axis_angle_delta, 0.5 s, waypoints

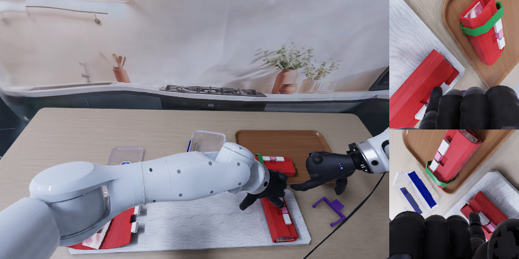R 426 -373 129, 15 -16 -98, -15 -98 14, 92, tips -43 -95 208, -35 -213 200, -10 -146 111, 0 -145 100, 18 -139 91. L 396 -207 89, 7 14 -99, 14 -98 -13, 92, tips -27 86 210, -17 204 208, -2 137 116, 12 137 103, 26 136 94. Camera 84 -9 698, 69 0 -72, -1 -100 0

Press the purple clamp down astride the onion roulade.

right position: -0.8 -4.3 -2.1; rotation: 0.27 0.28 -0.92 20.3; gripper: 5.5; thumb: 2.8 -2.4 0.0; index: 2.1 2.1 -0.2
left position: 0.0 0.0 0.0; gripper: 9.4; thumb: 0.0 0.0 0.0; index: 0.1 -0.1 0.0; little: 0.0 0.0 0.0
